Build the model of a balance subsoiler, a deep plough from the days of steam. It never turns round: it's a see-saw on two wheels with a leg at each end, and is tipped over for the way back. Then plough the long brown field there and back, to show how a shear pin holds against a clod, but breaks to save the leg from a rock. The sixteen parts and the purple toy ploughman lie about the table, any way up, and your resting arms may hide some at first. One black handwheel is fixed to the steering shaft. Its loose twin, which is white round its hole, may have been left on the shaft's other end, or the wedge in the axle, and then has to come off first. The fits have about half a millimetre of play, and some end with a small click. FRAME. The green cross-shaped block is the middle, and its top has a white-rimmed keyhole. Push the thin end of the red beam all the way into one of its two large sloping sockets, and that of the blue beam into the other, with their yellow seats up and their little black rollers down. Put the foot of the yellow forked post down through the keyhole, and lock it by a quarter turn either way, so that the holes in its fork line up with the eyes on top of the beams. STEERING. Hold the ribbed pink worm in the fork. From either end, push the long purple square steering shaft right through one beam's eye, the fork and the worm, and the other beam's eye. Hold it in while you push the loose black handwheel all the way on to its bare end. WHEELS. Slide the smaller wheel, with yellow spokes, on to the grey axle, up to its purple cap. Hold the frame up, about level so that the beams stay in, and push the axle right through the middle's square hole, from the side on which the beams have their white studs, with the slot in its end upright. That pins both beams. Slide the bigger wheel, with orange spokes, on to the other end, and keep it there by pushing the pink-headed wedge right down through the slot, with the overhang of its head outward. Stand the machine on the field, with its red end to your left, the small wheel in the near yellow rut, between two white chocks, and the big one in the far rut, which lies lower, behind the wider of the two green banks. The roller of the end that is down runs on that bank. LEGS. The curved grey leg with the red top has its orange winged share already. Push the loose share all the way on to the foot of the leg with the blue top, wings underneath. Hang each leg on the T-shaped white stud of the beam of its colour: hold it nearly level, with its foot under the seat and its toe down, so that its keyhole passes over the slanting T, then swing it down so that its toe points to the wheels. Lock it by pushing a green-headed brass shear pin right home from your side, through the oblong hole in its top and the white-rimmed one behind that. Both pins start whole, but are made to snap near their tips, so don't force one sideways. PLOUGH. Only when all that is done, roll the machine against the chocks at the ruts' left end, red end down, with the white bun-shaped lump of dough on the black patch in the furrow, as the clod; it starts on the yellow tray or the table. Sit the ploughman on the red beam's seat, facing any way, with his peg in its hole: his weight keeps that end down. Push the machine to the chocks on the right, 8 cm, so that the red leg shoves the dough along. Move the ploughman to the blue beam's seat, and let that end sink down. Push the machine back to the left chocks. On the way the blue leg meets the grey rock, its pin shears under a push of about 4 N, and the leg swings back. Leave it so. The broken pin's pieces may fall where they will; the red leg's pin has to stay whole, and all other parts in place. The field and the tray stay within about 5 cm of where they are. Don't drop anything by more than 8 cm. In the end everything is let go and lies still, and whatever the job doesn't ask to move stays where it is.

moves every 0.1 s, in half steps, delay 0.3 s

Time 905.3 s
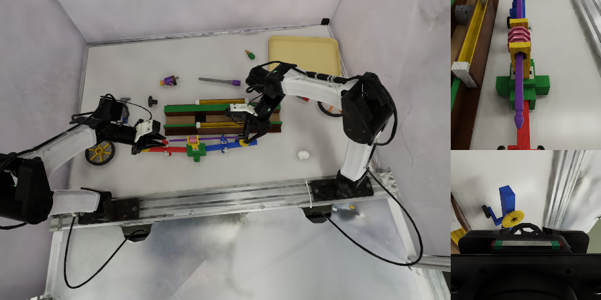C569 R513696335454572448509446417045 L447694331583556502503499400020

R505498495
R503498496
R503498496
R505498495
R505498495
R503498496
R503498496
R503498496
R503498496
R503498496
R504496497
R502496500
